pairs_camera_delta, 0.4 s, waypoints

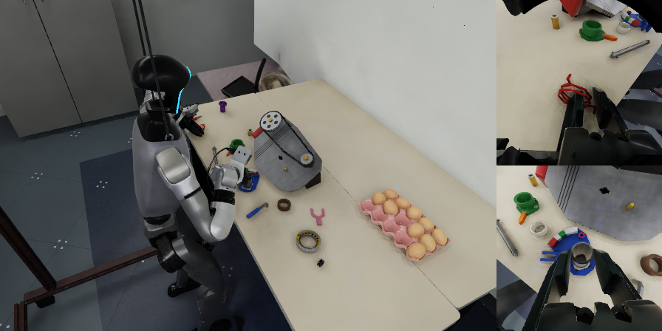R -6 29 1154, 41 1 91, 85 36 -38, 31. L -195 -132 1407, 76 63 12, -36 57 -74, 15. Camera 863, 0 -74 -67

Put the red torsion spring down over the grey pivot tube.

R: position x=+0 y=+0 z=+0 rotation rx=+0.0 ry=-4.1 rz=-3.7 grip=-31 | L: position x=+4 y=-5 z=-2 rotation rx=+2.6 ry=-3.1 rz=+3.2 grip=-15
